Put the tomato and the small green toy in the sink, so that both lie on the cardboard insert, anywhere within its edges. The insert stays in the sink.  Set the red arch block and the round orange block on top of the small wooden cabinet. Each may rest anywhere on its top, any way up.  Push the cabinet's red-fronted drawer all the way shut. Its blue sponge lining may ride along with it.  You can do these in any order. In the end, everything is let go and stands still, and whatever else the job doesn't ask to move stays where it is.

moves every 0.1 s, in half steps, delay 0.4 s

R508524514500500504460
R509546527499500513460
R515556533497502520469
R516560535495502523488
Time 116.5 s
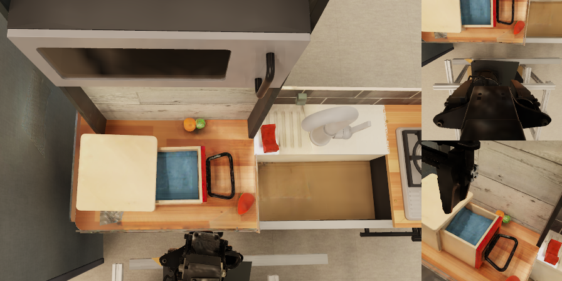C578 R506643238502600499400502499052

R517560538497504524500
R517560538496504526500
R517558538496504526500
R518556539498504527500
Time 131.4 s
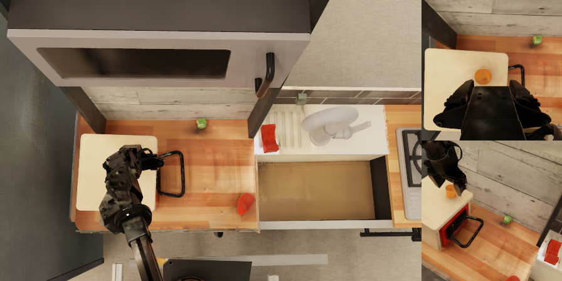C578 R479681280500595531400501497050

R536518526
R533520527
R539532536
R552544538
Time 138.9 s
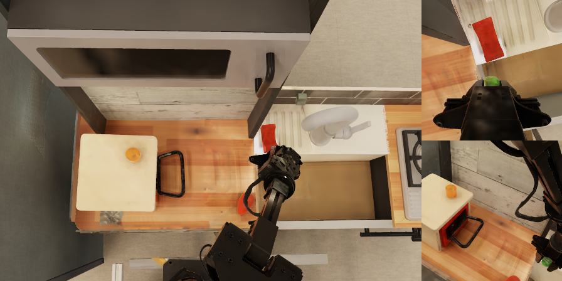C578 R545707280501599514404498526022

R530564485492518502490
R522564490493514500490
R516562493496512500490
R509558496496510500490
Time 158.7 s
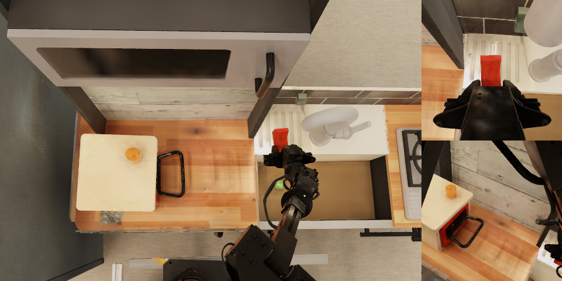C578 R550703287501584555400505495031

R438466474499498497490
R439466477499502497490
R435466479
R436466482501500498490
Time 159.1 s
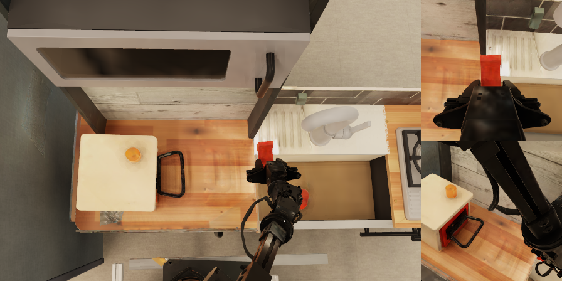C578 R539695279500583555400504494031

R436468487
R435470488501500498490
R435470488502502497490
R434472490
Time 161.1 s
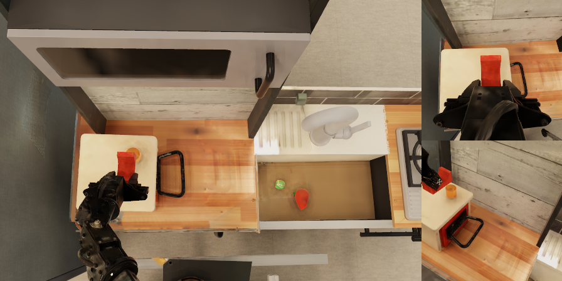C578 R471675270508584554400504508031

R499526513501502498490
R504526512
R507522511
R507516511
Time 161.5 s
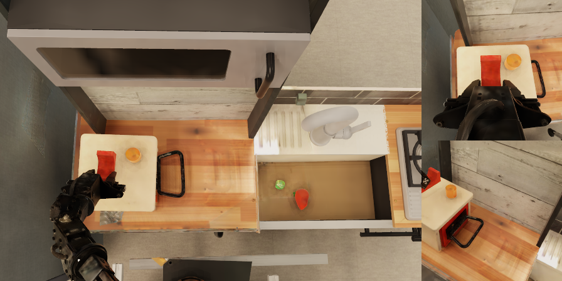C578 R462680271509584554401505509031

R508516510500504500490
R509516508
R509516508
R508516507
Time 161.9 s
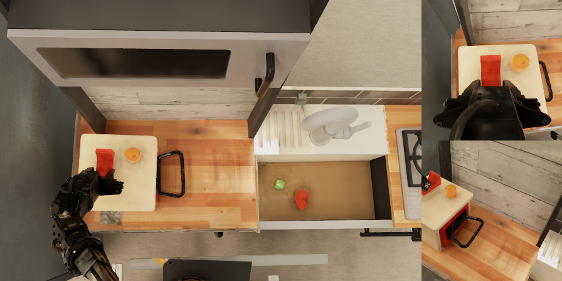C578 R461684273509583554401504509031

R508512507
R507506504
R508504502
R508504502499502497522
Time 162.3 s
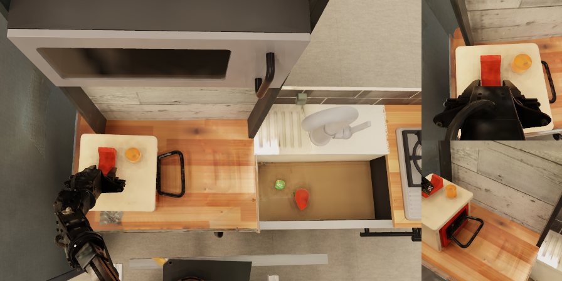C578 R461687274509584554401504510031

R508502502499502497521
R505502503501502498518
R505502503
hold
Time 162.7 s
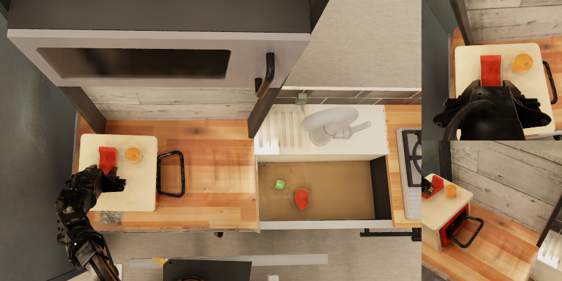C578 R461687274509584554401504510032

hold
hold
hold
hold
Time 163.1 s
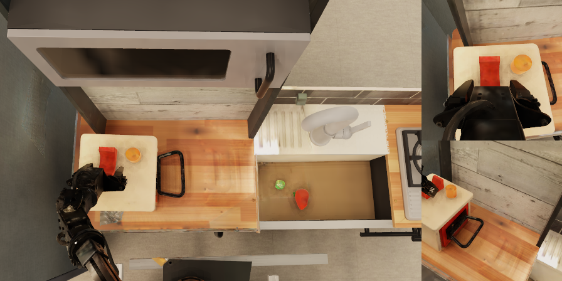C578 R462688275509583554401504511051

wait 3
R496474488495498501500
R491448476489496503500
R507426465480498506500
R522418460475498510500
R539442458475498510500
R551468463477498507500
R546484467481500505500
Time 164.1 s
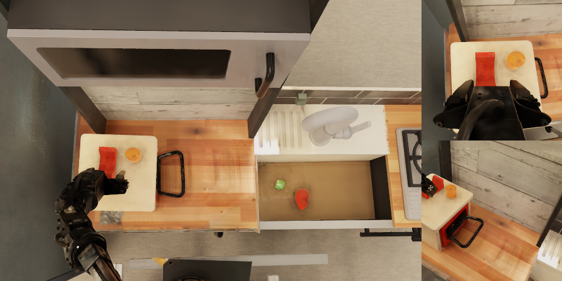C578 R463683271511587548401508508051

R550492465478500505500
R551494463475498506500
R549494469481500505500
R525496482491500504500
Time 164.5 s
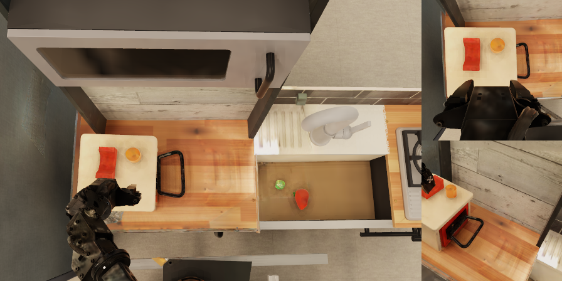C578 R471673263506594532400505505051

R519496481492500505500
R521496477491498504500
R521494480492500505500
R515494483493498503500
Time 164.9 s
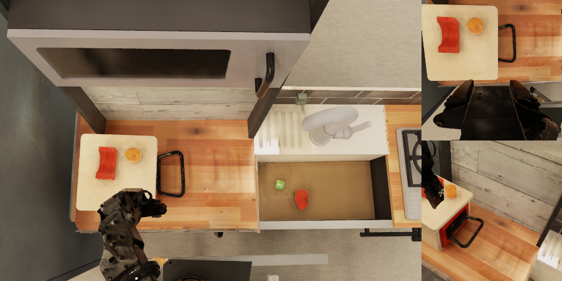C578 R481673257504598519400504503051

R514496485495500504500
R511498486495500504500
R509496489496500502500
R507496488496498502500
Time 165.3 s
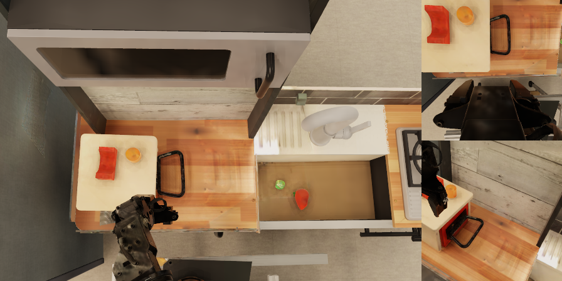C578 R485672254503599513400503502051

R510496487495498504500
R506498490
R500498496
R498498496
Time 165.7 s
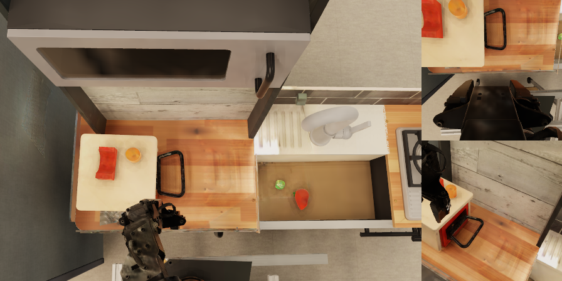C578 R488672251503599511400503502051

R498498496
R498498496
R497498498
hold
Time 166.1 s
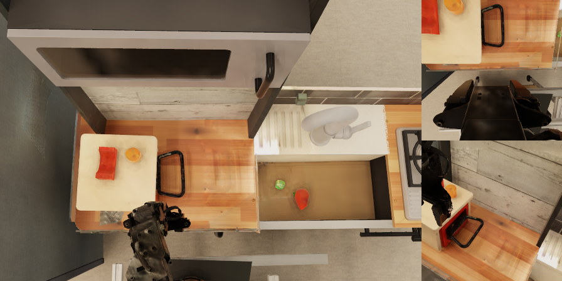C578 R489672250502600509400502501051

hold
hold
hold
hold
hold
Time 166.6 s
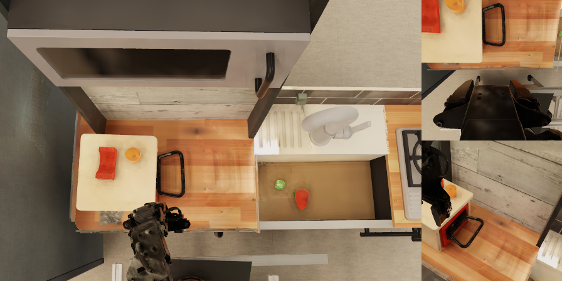C578 R489672250501600509400501501051

hold
hold
hold
hold
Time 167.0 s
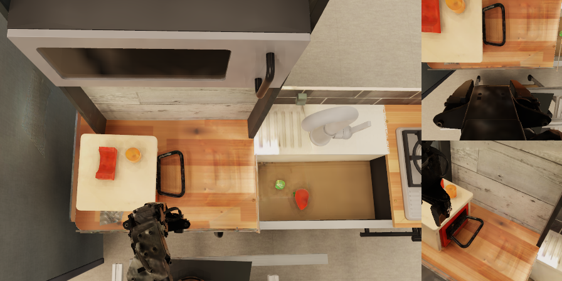C578 R489672250501600509400501501051

hold
hold
hold
hold
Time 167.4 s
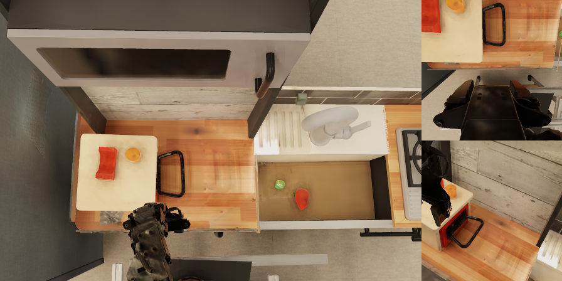C578 R489672250501600508400501501051

done
